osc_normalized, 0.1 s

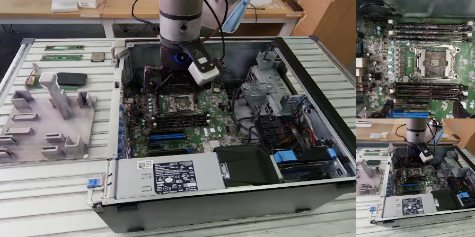R 376 -56 94, 13 1 -99, -1 100 1, 87. Camera 741 -125 493, -62 13 -78, 12 99 7

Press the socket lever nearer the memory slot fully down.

[0.026, 0.021, 0.145, 0.005, 0.040, 0.000, -0.99]
